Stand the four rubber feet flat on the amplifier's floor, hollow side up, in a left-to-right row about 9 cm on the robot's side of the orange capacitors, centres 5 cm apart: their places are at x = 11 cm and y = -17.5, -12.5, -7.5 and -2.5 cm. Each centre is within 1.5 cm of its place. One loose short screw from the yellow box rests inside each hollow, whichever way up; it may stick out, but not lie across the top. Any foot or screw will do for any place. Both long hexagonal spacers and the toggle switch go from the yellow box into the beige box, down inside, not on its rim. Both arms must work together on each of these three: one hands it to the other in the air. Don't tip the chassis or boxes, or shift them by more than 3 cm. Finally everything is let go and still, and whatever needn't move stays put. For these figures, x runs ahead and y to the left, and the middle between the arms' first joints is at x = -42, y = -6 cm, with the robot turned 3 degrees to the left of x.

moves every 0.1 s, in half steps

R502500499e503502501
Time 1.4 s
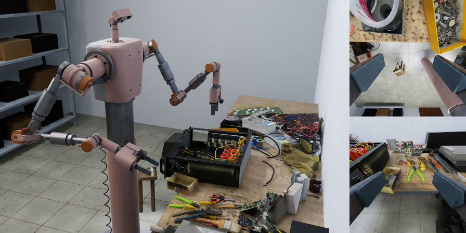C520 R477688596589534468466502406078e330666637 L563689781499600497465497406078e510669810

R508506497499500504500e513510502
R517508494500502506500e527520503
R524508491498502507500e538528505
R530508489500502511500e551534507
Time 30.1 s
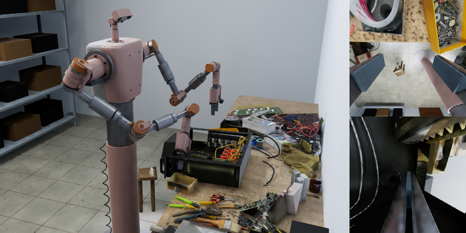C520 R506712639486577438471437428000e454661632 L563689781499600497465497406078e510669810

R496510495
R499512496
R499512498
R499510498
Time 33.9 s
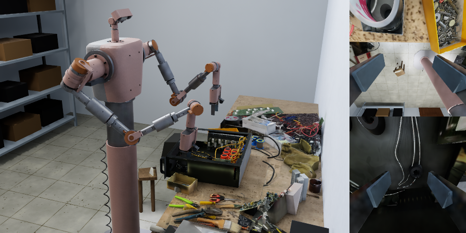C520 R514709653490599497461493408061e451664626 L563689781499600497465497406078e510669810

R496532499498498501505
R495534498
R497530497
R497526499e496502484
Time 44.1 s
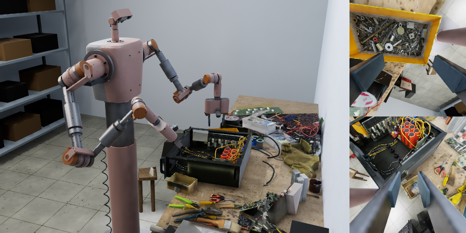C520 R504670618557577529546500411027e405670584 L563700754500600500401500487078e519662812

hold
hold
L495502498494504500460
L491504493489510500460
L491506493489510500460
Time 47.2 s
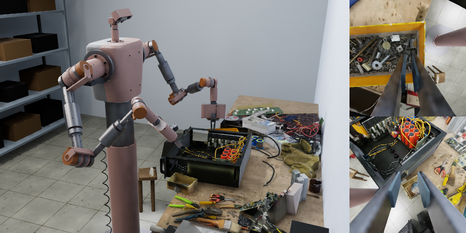C520 R504670618557577529546500411027e405670584 L558710749499598483400500504008e511669820

L497536499506494500500e489508493
L497508499
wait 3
L500502500
L500504500
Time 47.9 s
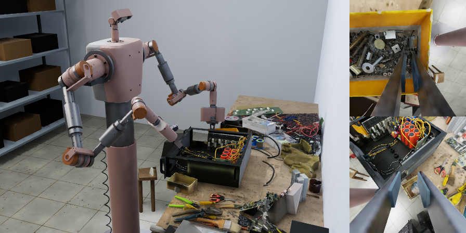C520 R504670618557577529546500411027e405670584 L557713749499599485400499502008e509670820

L500504500
L498506501
L500504500
L500504500
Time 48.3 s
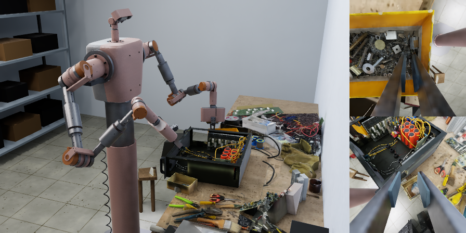C520 R504670618557577529546500411027e405670584 L557713749499599484400500502008e509670820

L500506500
L500506500
L500506500
hold
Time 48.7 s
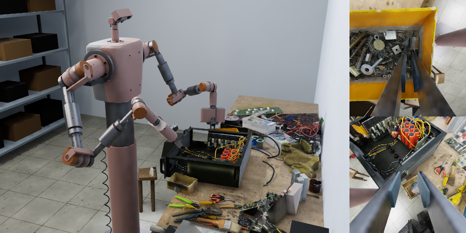C520 R504670618557577529546500411027e405670584 L557714749499599484400500502008e509670820

L500504500
L500504500
L498506501
L498506501
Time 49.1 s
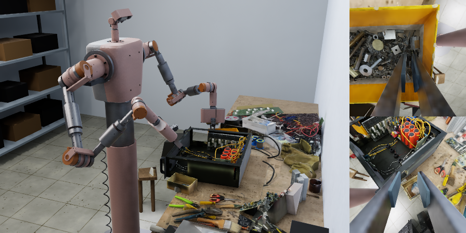C520 R504670618557577529546500411027e405670584 L557715749499599484400500502008e509670820

L500506500
L501506502
hold
L500504500
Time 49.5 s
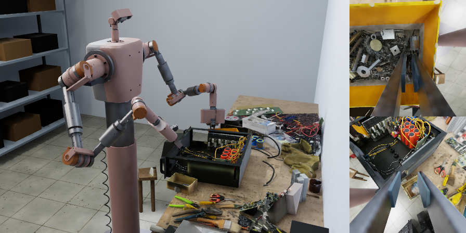C520 R504670618557577529546500411027e405670584 L557716749499599484400500502008e509670820

L500504500
L500504500
hold
L500500500
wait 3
L500500500500500500495
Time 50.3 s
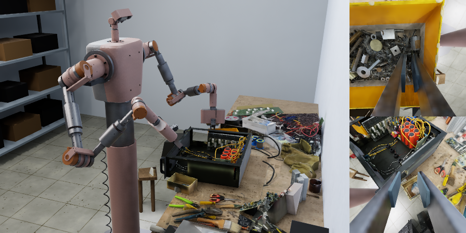C520 R504670618557577529546500411027e405670584 L558716749500599484400500502005e509670820

L500500500500500500495
hold
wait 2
L499454498500500500508
L500408494
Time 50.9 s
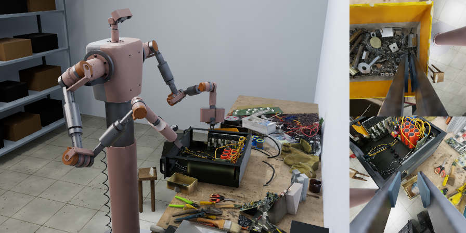C520 R504670618557577529546500411027e405670584 L557711749499599486400499502003e510669819

L497392474485506501500
L493394458471510502500
L491394452467512503500
L491396452467512503500
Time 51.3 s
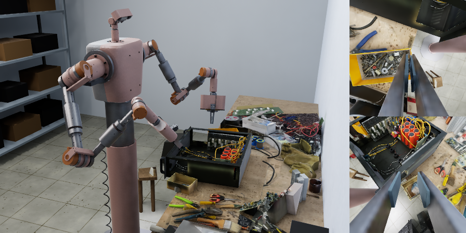C520 R504670618557577529546500411027e405670584 L555689741495594467400498510003e514666816

L497438474479506501500
L502480493
hold
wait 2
L497502474496502501500e497502486
